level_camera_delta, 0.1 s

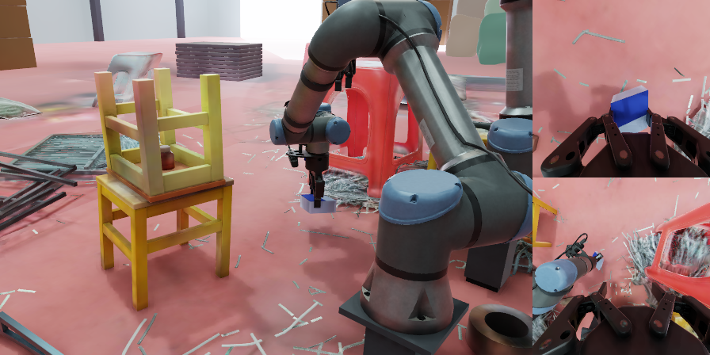R 260 217 1485, 0 100 -1, 51 1 86, 87. L 165 560 1333, 0 100 -1, -8 1 100, 57. Camera 664, 0 34 94, 100 -1 0

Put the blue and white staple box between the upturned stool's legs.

R500500500500500500501 L500435500500500500459
